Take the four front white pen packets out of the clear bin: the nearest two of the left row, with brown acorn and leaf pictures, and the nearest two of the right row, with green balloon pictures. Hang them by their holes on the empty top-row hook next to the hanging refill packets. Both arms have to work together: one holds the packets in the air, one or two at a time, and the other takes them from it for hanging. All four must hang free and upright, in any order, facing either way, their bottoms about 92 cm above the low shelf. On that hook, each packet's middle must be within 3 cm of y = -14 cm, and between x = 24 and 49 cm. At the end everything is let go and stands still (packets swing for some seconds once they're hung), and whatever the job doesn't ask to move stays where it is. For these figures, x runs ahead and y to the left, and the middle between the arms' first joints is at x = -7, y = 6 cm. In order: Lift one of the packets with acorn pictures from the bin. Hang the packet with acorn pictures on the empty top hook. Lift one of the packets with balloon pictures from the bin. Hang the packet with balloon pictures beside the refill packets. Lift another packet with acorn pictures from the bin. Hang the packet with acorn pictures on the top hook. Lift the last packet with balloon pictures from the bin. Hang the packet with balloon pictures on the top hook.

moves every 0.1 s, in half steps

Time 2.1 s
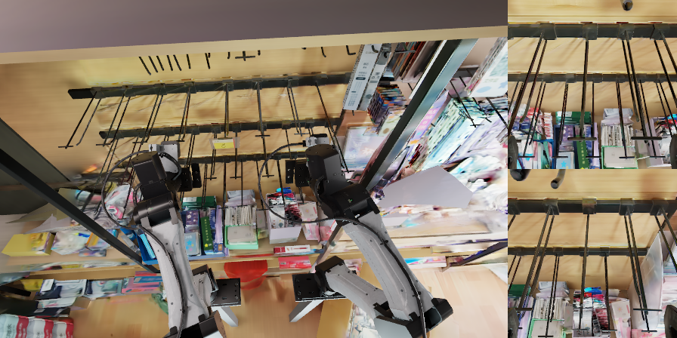C555 R534656364493554584600499508098 L443657361496555583600498506098

L523520494500500500460
L543540487500500500460
L555550482502498500469
L531528484504492500487
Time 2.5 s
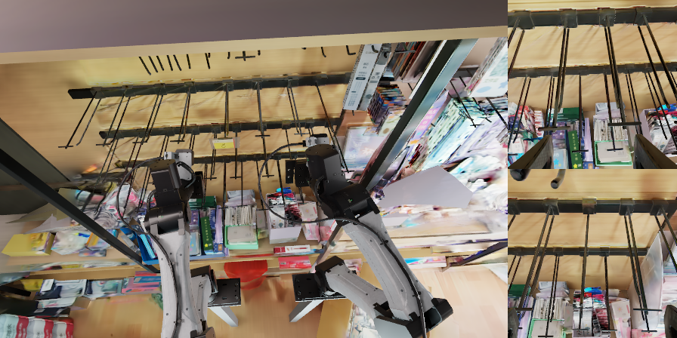C555 R534656364493554584600499508098 L452664358500556583600498501050

L525530486502488498494
L533536488504488498500
L541546487502490498500
L539546489504486496500
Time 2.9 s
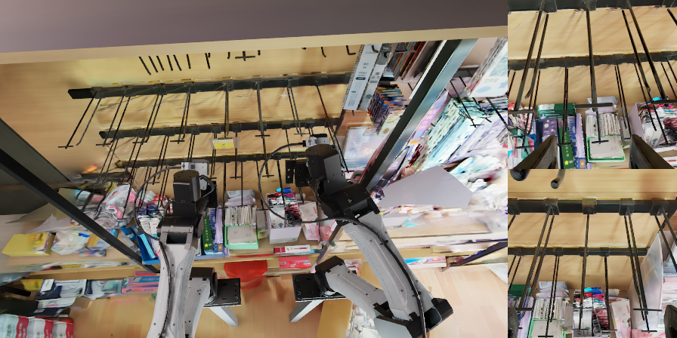C555 R534656364493554584600499508098 L461672356502556583600498498047

L537544493506482494500
L532542494507480492500
L530546498507478490500
L534544502509478487500
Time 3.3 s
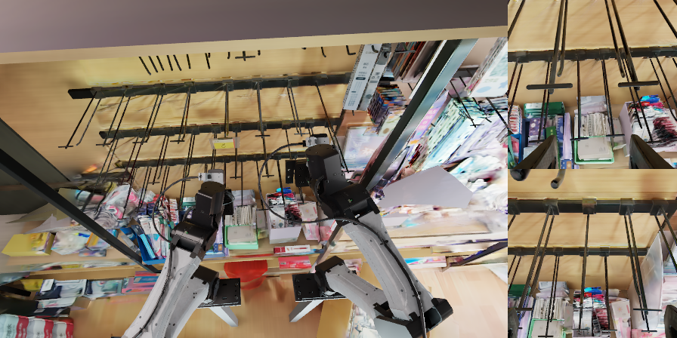C555 R534656364493554584600499508098 L471680355503555584600495499047

L538546503509478485500
L518530503507480488500
L520534505505480488500
L531536508509482487500
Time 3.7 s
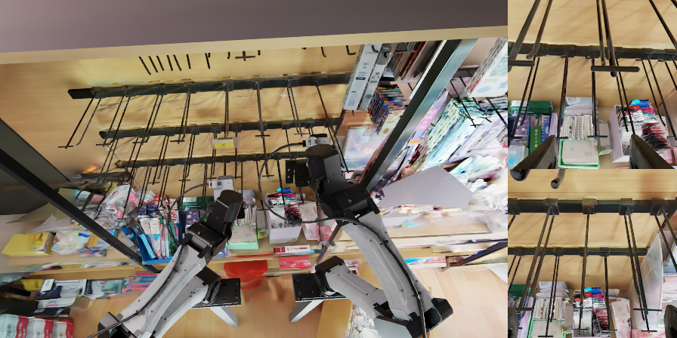C555 R534656364493554584600499508098 L479687355504552585599489503047

L548552507507486484500
L526540504505486488500
L524538504505484488500
L536538507507486486500
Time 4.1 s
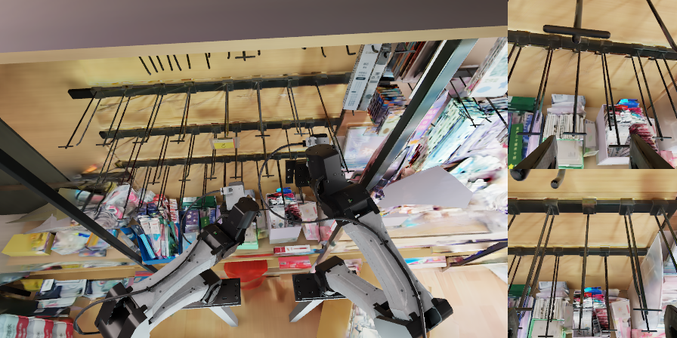C555 R534656364493554584600499508098 L486695356504551586599484505047

L548546505507486484500
L526540502503488490500
L526540502505486488500
L538536507509488485500
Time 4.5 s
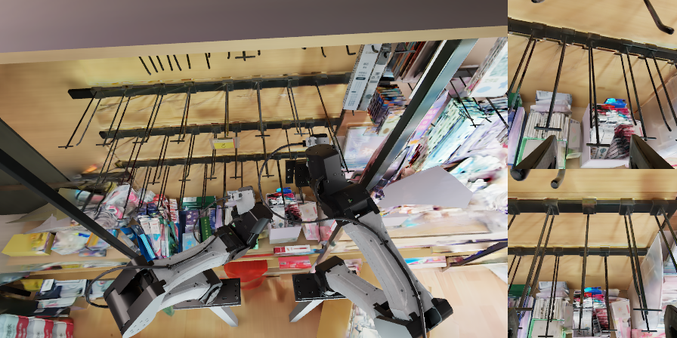C555 R534656364493554584600499508098 L495703357507548587597476506047

L548552503507490486500
L544558501505488486500
L546556503505488486500
L540552505505488486500
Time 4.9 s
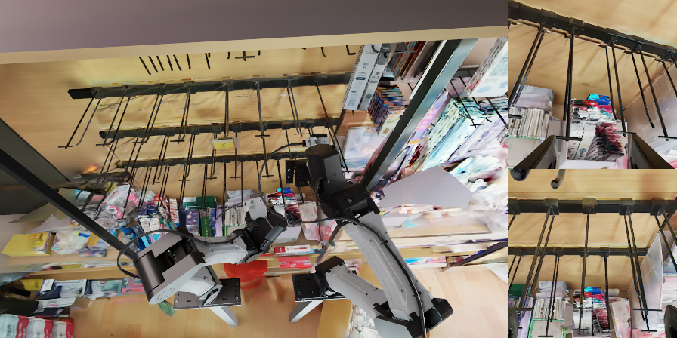C555 R534656364493554584600499508098 L505712357509546588595469507047

L536556505505490490500
L536558505505490490500
L532556504504492494500
L528558506504492498500
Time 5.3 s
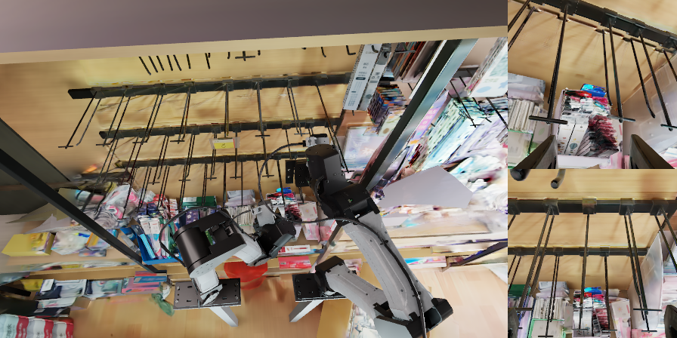C555 R534656364493554584600499508098 L512725357509545589593465508047

L529558510506492500500
L529556512506492502500
L523560512506494506500
L519564513505494508500
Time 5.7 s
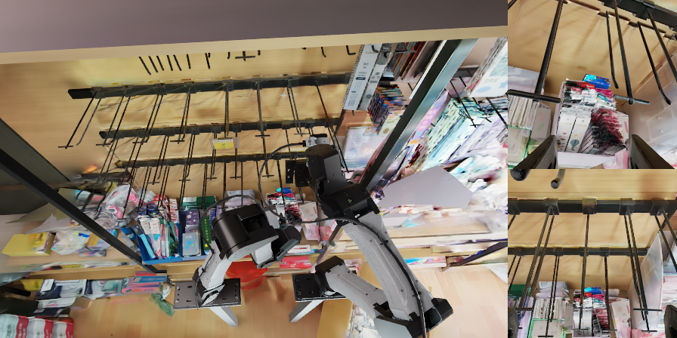C555 R534656364493554584600499508098 L515735358507545589594467509047

L515572511505496512500
L509546509505496508500
L507546509505498512500
L511552511505498512500
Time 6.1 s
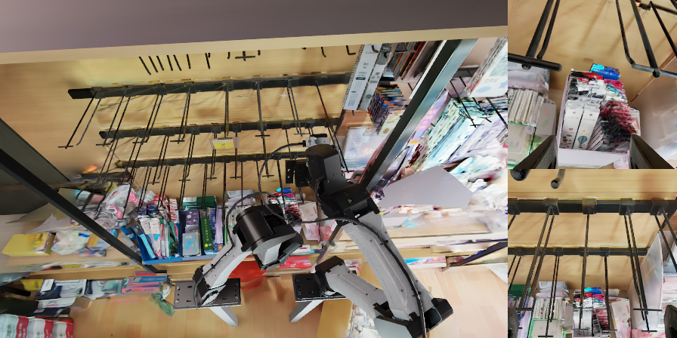C555 R534656364493554584600499508098 L517748359504546589596473510047

L513574511505498518500
L508554507505498514500
L508550507505498514500
L509556509505498514500
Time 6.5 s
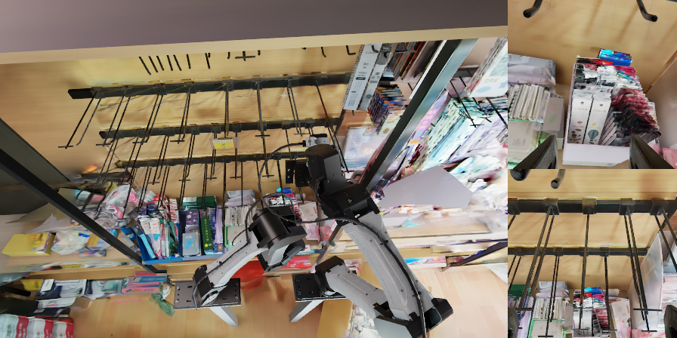C555 R534656364493554584600499508098 L518758359501546589597480510047

L511574509505498516500
L506554506503498514500
L506552506503498514500
L509558509505498514500
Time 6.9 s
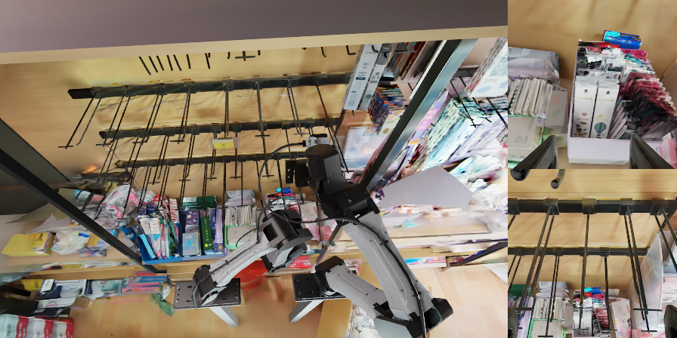C555 R534656364493554584600499508098 L520770360498547588599486510047

L506574506503500518500
L498558502503500518500
L500546504503500516500
L504538506503498512500
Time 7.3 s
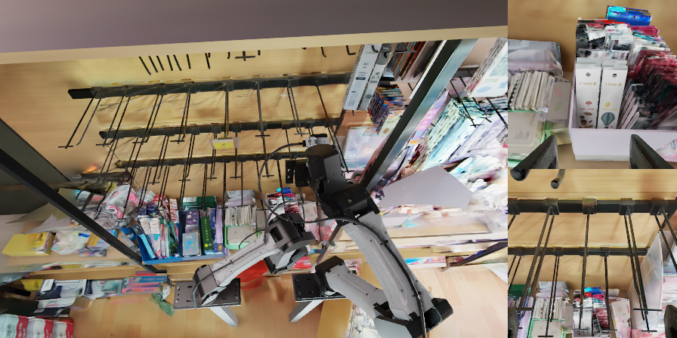C555 R534656364493554584600499508098 L521780361495548588599493509047

L502538504503498512500
L498534502503498510500
L498528502505498510500
L498522502503500510500
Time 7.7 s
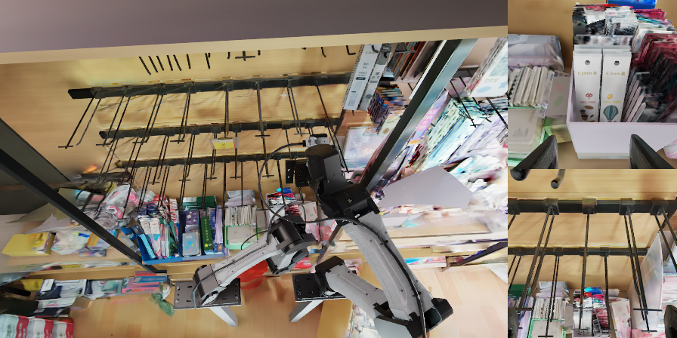C555 R534656364493554584600499508098 L521786361494548587600497509047

L498518502503500510500
L496518502503498508500
L496520502503498508500
L496520502503498508500
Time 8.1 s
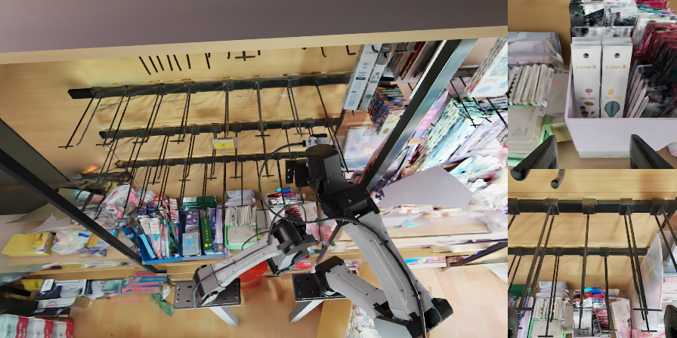C555 R534656364493554584600499508098 L521789361493548587600499509047

L496514502503498508500
L496506502506498506500
L496502502506498504500
L494502500506498504500
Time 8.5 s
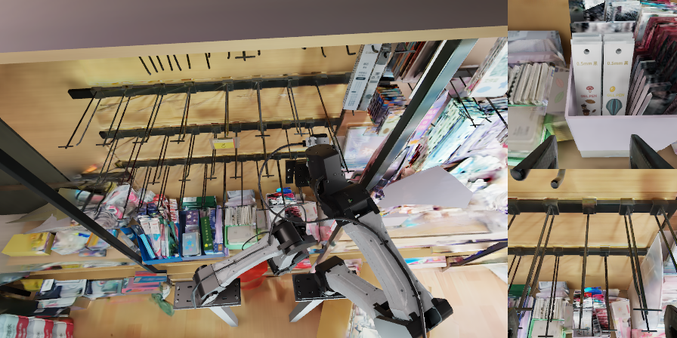C555 R534656364493554584600499508098 L521790361492548587600500509047

L496500500506498504500
L496500500506498504500
hold
hold
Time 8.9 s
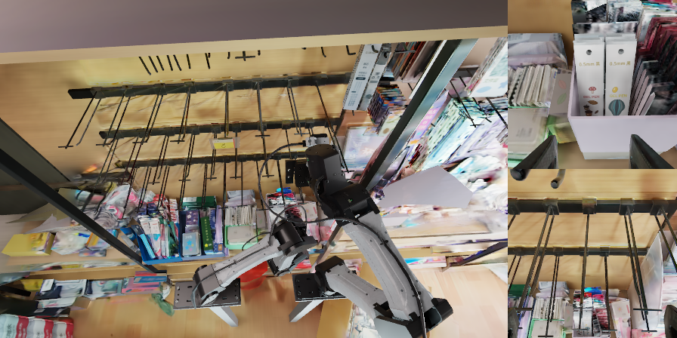C555 R534656364493554584600499508098 L521790361491547588600502509047

hold
hold
hold
hold
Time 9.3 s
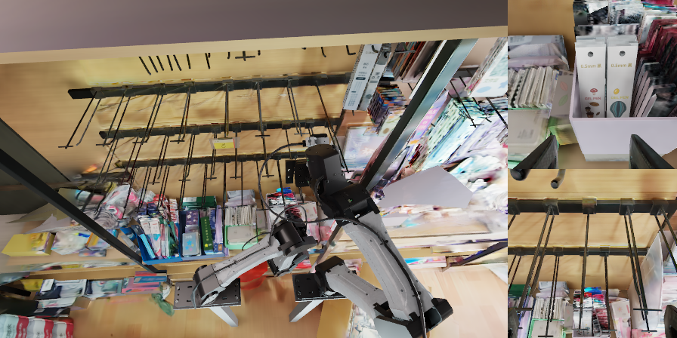C555 R534656364493554584600499508098 L521790362490546588600502510047

hold
L496504530498502498500
L490508559496502496500
L483512565494502500500
L479518565492504503500
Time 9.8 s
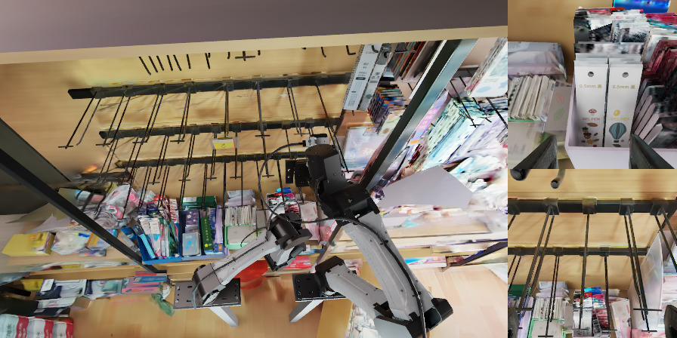C555 R534656364493554584600499508098 L520790368491544589599498511047

L490520553490506503500
L495520548490508503500
L497516542492508501500
L498516534494506500500
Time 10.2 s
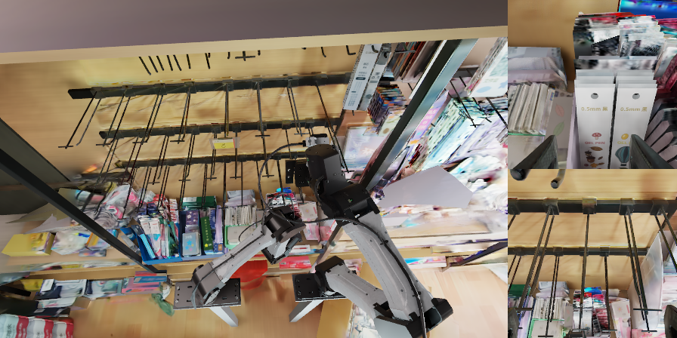C555 R534656364493554584600499508098 L518792377491546588599499510047

L500516526494506500500
L500514522494506500500
L500512522494504498500
L498512522496504498500
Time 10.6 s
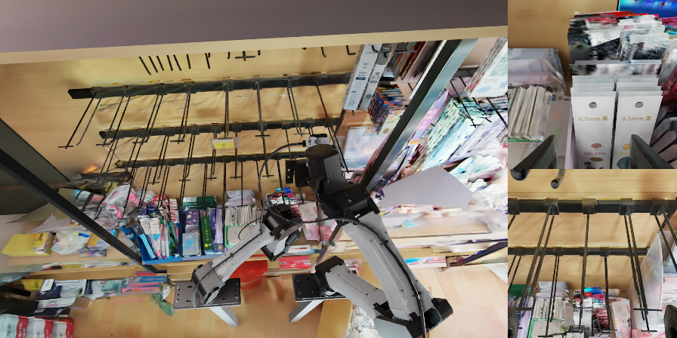C555 R534656364493554584600499508098 L518793380492547588600500509047

L498512522
L499514520
L499510514
L499506510
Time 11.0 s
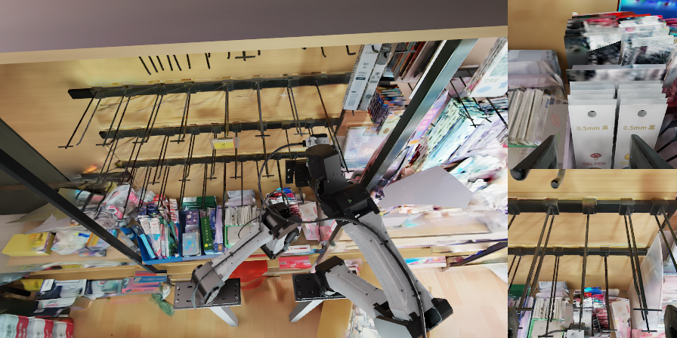C555 R534656364493554584600499508098 L518794382492547588600500509047

L499506508
L497506508
L498506506
L498506506
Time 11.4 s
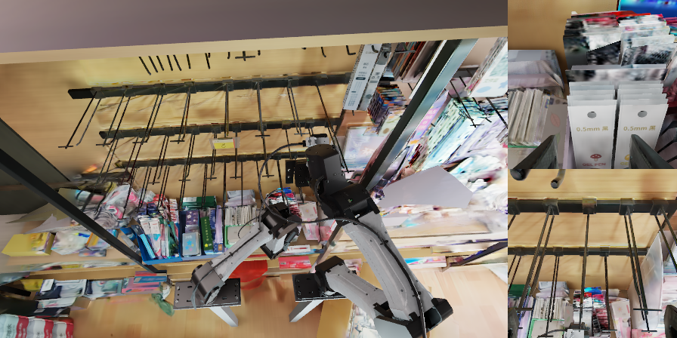C555 R534656364493554584600499508098 L518794383493547588600500508047

L500504504
hold
hold
hold
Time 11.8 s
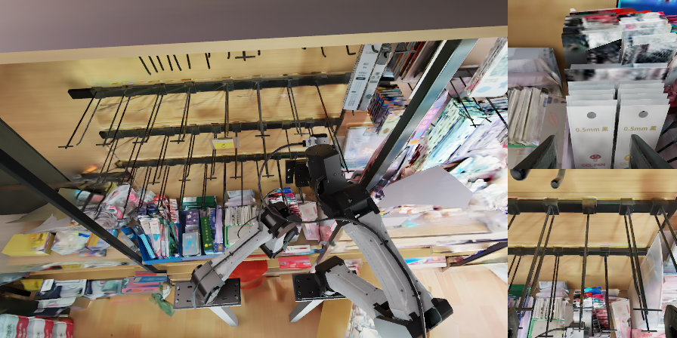C555 R534656364493554584600499508098 L518795383494548587600499507047

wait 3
L495498510498498500500
L493498516
L495498520496498500500
L499496518496498500500
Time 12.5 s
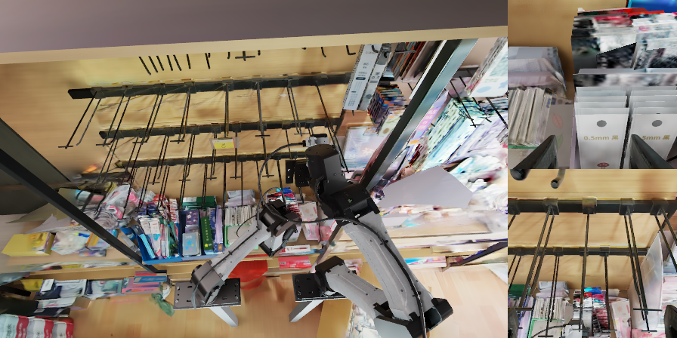C555 R534656364493554584600499508098 L516796385492549587600500509047

L503494512
L509492515
L509492517
L509494517
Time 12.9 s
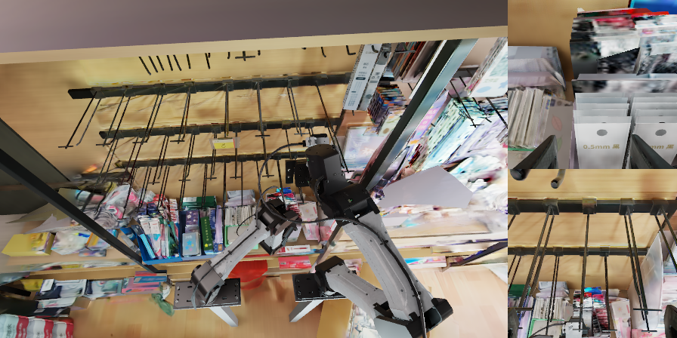C555 R534656364493554584600499508098 L516796386492550586600499509047

L505496512
L504498506
hold
hold
hold
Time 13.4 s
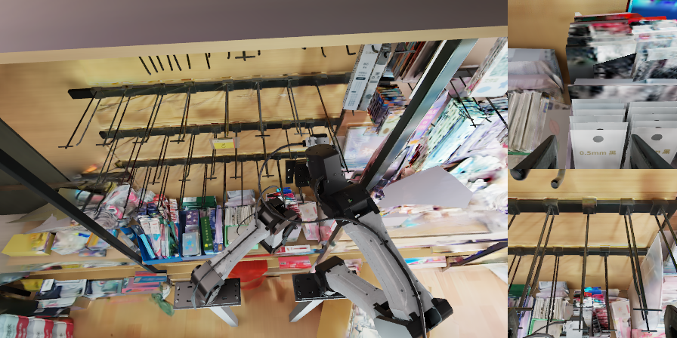C555 R534656364493554584600499508098 L517796388493550586600499509047

L500498500498500502489
L500498500498500502489
L502496502500500500495
L504494502
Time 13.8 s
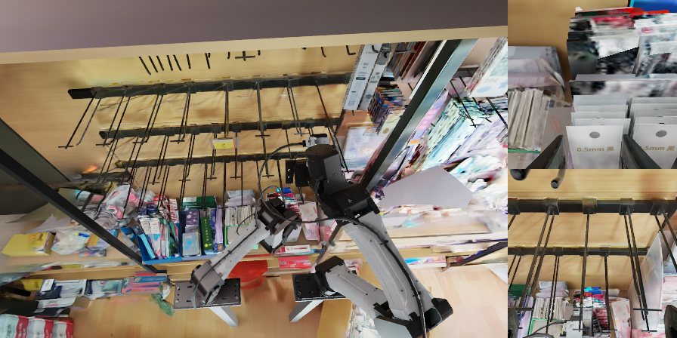C555 R534656364493554584600499508098 L516797387492551586600500509037

L504494502
L502494504
L504494502
L504494502
L502496504
L504496506
L504496506
L502496506
L502496504
L502496504
L502496502
L502496502
L502496502
L502496502
L502496502
L502496502
L502496502
L502496502
L502496502
L502496502
L502496502
L502496502
L502498502
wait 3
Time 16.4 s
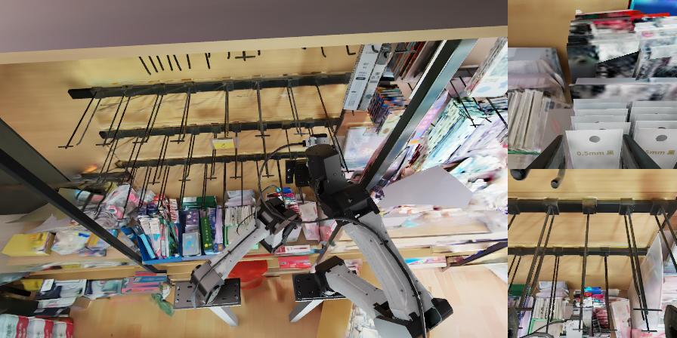C555 R534656364493554584600499508098 L516796388492551586600500509037

R498500496505492492470 L502498500500500500491
R494500494509484487470 L502498500500500500491
R493500489513478481485 L503486488504500500495
R491500489514474477500 L504474476508500503500
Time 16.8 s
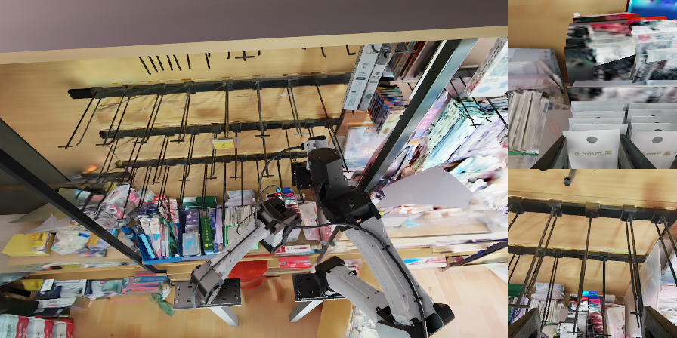C555 R534656363491550586599493514069 L517795388493550586600499509033

R489502489514472475500 L505462460512500503500
R487504489514472473500 L506458448514498505506
R487504489516472473500 L505458430516496505500
R487504489516472475500 L502458420516494505500
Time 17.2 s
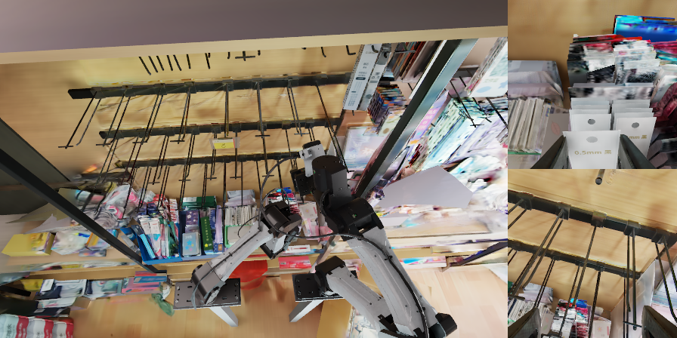C555 R533655362486544589594479525068 L519788381493543590600499508033

R489504491511478481500 L495472433512494505500
R489504491509478481500 L492462439512494503500
R489502491511480481500 L490450441512494503500
R490502493511482485500 L494450449510494501500
